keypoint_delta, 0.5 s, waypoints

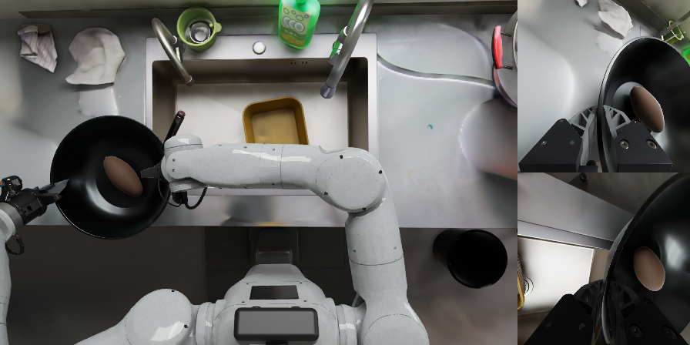R -265 962 14, -39 92 -4, -91 -39 -13, 7. L -542 965 -22, 29 84 45, 91 -38 13, 6. Camera 1243, -4 100 1, 100 4 0

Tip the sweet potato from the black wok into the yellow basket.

R579495493495498504507503508 L575497509500501495511497498
